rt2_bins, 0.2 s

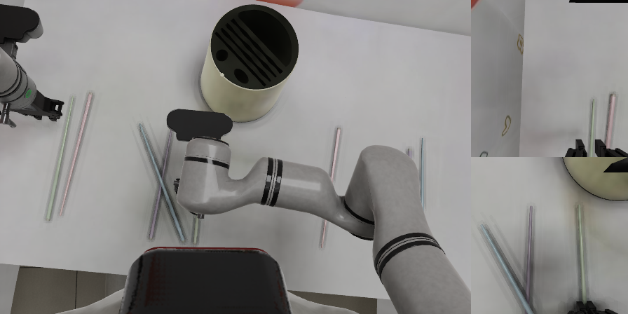R 208 -5 11, 0 0 -100, -9 -100 0, 5. L 337 271 69, -1 0 -100, -9 -100 0, 19. Camera 144 11 905, 14 -9 -99, 0 -100 9

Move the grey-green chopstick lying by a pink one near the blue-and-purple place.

0 128 128 129 128 128 128 255 128 128 128 128 128 128 177
